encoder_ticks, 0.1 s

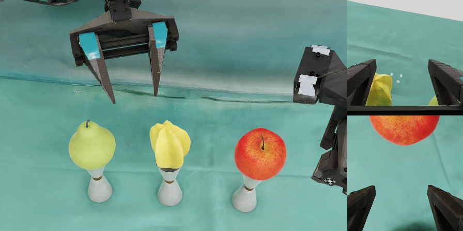R joints -5 -31 41 -9 62 19, 49 -213 203, 17 31 -94, 93 -36 5, 54. L joints 38 24 -11 -64 107 111, 110 50 269, -91 -25 -34, -27 96 0, 55. Camera -295 -19 715, 63 2 -78, 4 -100 0
1988,1691,2511,1942,2753,2265,54,2480,2323,1919,1315,3267,3312,55

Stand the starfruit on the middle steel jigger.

1988,1691,2511,1942,2753,2265,54,2522,2309,1852,1396,3302,3289,56
